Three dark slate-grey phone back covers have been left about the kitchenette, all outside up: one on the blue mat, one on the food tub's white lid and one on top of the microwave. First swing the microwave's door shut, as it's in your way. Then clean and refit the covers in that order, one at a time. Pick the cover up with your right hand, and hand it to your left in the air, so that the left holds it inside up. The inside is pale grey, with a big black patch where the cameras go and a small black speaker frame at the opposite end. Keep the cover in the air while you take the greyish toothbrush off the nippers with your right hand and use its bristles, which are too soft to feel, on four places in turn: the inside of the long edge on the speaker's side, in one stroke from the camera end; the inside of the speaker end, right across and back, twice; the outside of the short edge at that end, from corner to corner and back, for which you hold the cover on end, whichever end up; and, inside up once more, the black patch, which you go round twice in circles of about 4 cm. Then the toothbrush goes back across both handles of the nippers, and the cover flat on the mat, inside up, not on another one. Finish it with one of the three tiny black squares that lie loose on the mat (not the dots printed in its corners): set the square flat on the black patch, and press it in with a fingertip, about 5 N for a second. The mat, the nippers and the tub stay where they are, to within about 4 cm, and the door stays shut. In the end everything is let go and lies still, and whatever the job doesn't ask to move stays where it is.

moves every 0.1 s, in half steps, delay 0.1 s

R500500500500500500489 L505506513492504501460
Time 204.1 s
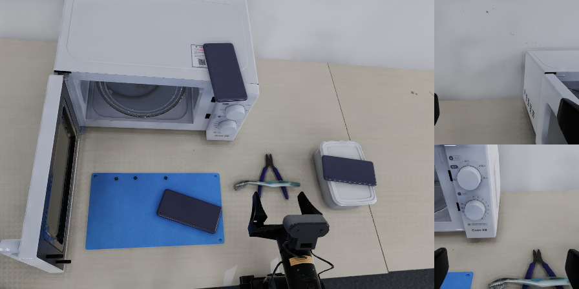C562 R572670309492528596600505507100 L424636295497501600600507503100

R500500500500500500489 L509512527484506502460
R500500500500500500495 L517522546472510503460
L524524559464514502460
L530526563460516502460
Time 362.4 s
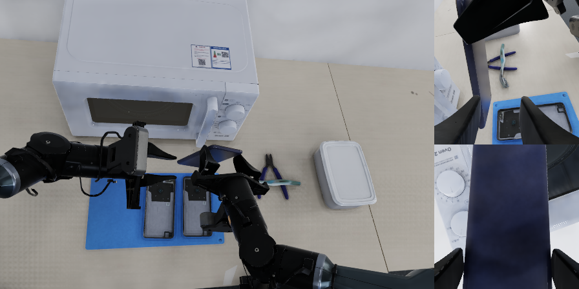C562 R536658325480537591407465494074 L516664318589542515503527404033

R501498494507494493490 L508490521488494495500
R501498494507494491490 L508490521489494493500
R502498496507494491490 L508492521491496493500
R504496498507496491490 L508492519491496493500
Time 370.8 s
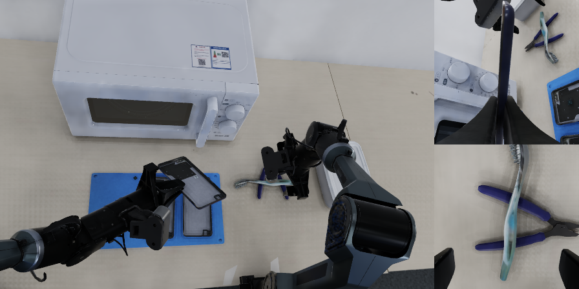C562 R587700331502600500487500599089 L520670311576530557502587451006

R496500504 L474482483543484516494
R495500506 L479484490531488511494
R495500506 L481486492527490509494
R496498504 L481490492523490508494
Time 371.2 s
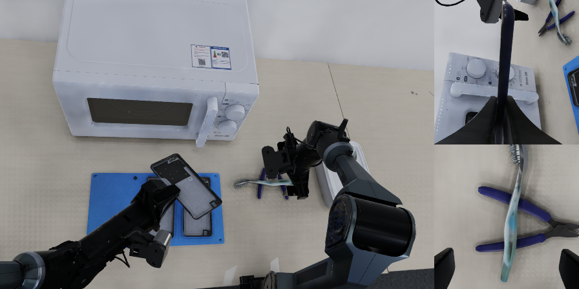C562 R587700331501600499488501599089 L518669308570524567496595470006

R498498502 L481492488525490511494
L483496492519492508494
L483500492519492510494
L483500492519492510494
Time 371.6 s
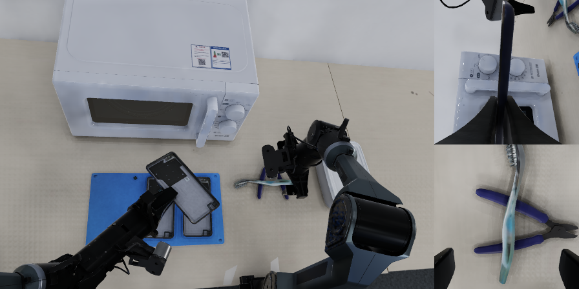C562 R587700331499600500488500599089 L516667306567519572493598480006

L485500492517494510494
L486500499510494505494
L490502501506496503494
L492502501
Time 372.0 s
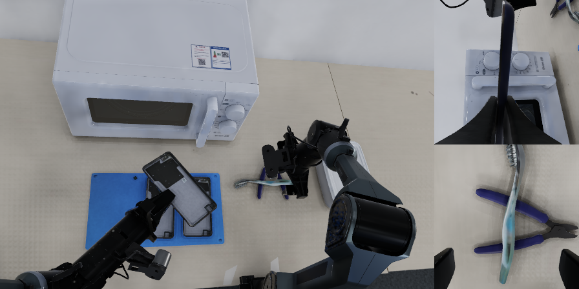C562 R587700331499600500489500599089 L515667305564516575490599488006

L492502501
L494502499
L496502500
hold
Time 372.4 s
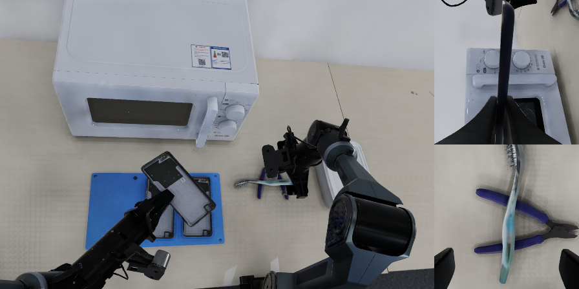C562 R587700331499600500489500599089 L515667305564515575489599489006

hold
hold
hold
hold
R500518502508500497460
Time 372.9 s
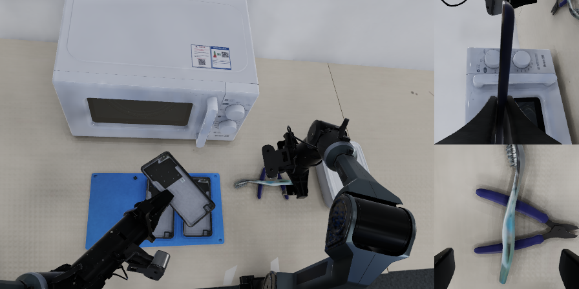C562 R587700331499600500489500599089 L514667305564515576489599489006

R500536502517502494460
R498554502527502491460
R500554504531502491477
R499546506529500491490
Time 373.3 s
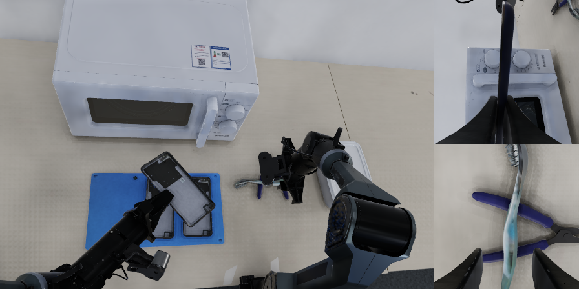C562 R587706330501600507490493599037 L514667305564515576489599489006

R499526508521498494500
R499522510515498495500
R499522508511498495500
R498526504508498497500
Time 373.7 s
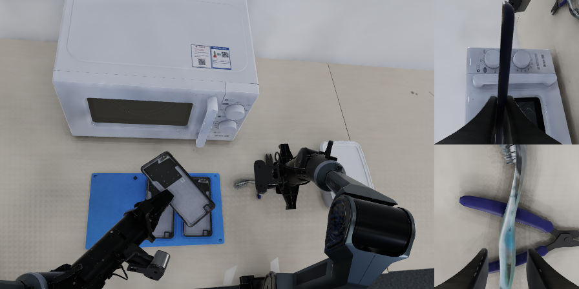C562 R587711332504598517490483598032 L514667305564515576489599489006

R498526500506498497500
R498522498
R498522500
R498522502
